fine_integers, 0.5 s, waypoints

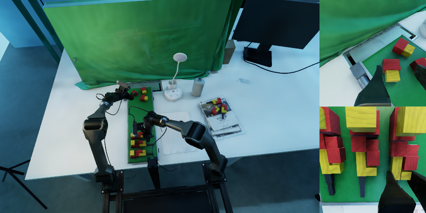R 240 85 50, 1 18 -98, 100 0 1, 31. L 546 179 101, 65 -47 -60, -59 -81 0, 61. Camera -173 15 1040, 53 -3 -85, -8 -100 -2
23990,8523,4997,-21300,-21341,-1956,3128,54593,17921,10085,24612,-7992,12291,6108

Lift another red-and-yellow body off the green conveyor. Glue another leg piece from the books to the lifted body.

23608,8729,5000,-21175,-21462,-1919,4386,54598,17918,10078,24627,-8022,12275,5402
